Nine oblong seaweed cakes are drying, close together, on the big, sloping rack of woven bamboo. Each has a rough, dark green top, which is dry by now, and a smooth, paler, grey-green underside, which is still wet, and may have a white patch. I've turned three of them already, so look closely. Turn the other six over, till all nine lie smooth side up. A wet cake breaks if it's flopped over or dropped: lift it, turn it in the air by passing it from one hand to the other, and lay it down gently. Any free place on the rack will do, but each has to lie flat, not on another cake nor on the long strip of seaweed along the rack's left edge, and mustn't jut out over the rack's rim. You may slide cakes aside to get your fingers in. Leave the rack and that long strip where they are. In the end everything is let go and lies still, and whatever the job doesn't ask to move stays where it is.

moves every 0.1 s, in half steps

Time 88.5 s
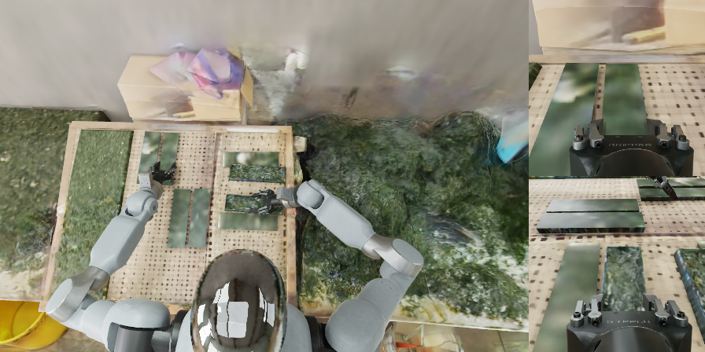C555 R490786410426563523505471596054e605730326 L404777453505538592600500495062e372741298

R495450487 L504452484
R488438486496502509490 L527446466502504487500
R483438487488506516490 L544446449502506476500
R480448493480512525490 L568458433504510459510
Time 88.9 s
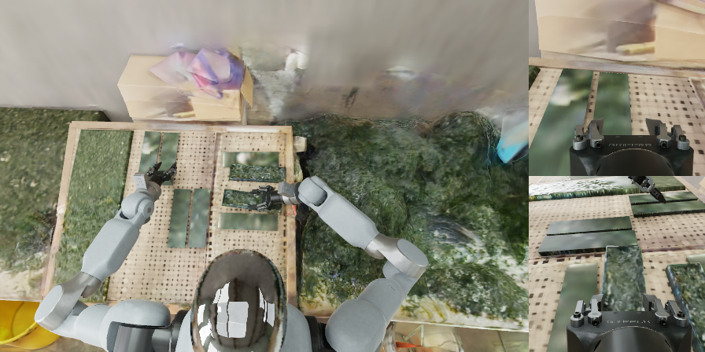C555 R488775409422558523511477597054e606730325 L409767445512536592599486493064e368738291

R475458496473514534490 L582464425506512446510
R474468503465520543490 L595480413504516435507
R471470510461524548490 L603480406505518428500
R469472511454528552490 L605484402505518421500e538554409
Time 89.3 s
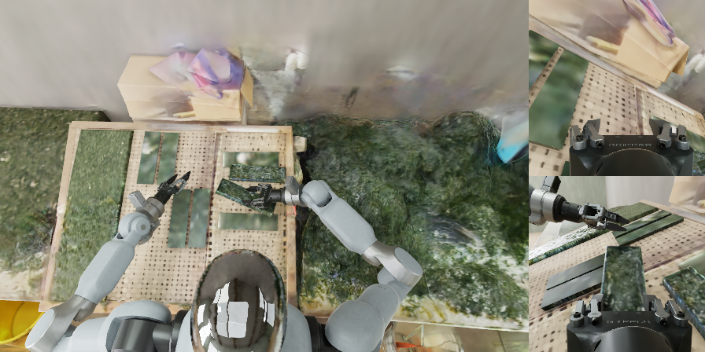C555 R483768410410537523529509595054e603738321 L429763428537521590579442481072e369742275

R465468511451528556490 L607484401504518419500e559568410
R464466509451530559490 L602486404502516420500
R464466509450530561490e449586444 L595480408503516422500
R462466506450530561490 L586486418504514431500
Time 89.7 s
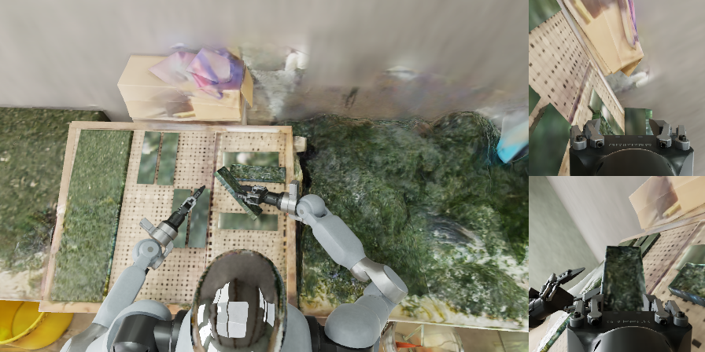C555 R477762414407509536535555576054e595753312 L450759409552492585532410472072e382754260

R462464506452530560490 L578494427503514438500
R465462504454526557490 L558498444502510451500
R467462503458524555490 L540502458500508463500e549528474
R472464504465524548490 L522500478501504481500
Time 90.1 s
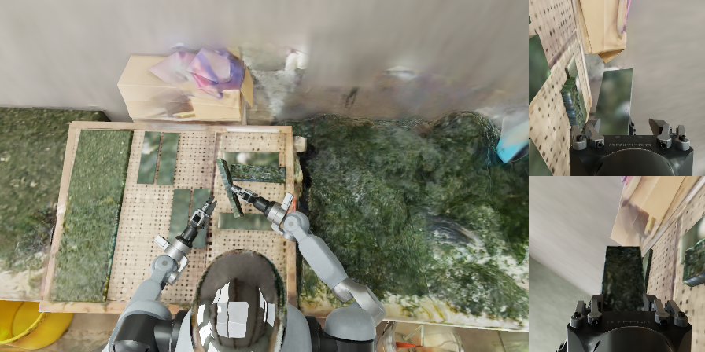C555 R470757416417489555519586546053e581767300 L461758398553474581500405469072e392761254

R473468502469520543490 L508502493499500494500
R480472502475514533490
R487476501482512524490 L499496498
R496480500492508514490e495502496 L499494498
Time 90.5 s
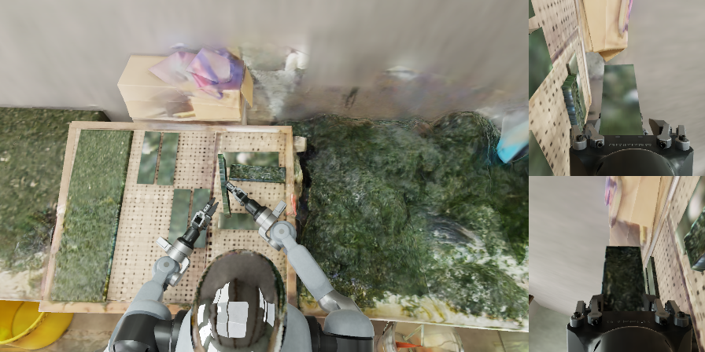C555 R467754416426483565505595530053e571773293 L462759397553474581499405470072e393761253

R495486496498502508490e514494508 L497496499
R499492498
R499490498
R502490499
